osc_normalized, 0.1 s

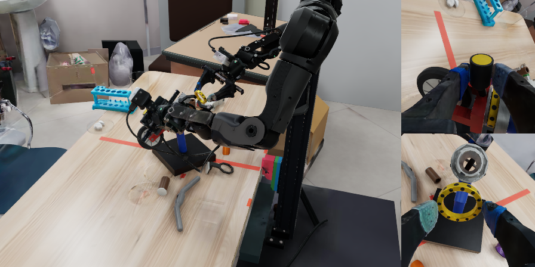R 287 -33 195, 48 80 -35, 87 -45 18, 45. L 403 88 173, 69 -59 -42, -32 -77 56, 22. Camera -55 1004 776, 27 -79 -55, -95 -32 0

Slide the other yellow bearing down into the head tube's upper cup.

[0.000, 0.000, 0.000, 0.000, 0.000, 0.000, 1.00, 0.000, 0.000, 0.000, 0.001, 0.002, 0.004, 1.00]
